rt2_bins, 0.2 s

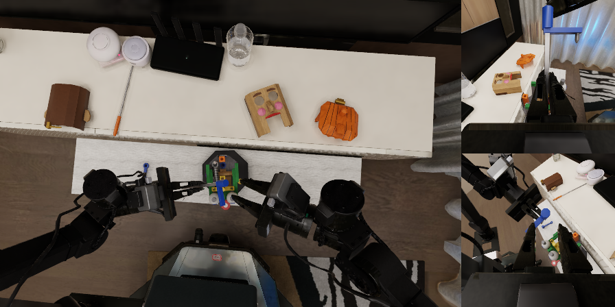R 343 -55 350, 26 92 -30, 84 -37 -41, 27. L 342 25 282, 27 -96 -9, -96 -27 -1, 6. Camera 384 -34 870, 5 1 -100, 8 -100 -1

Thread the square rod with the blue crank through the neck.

0 128 129 127 128 128 128 179 128 128 128 128 128 128 255
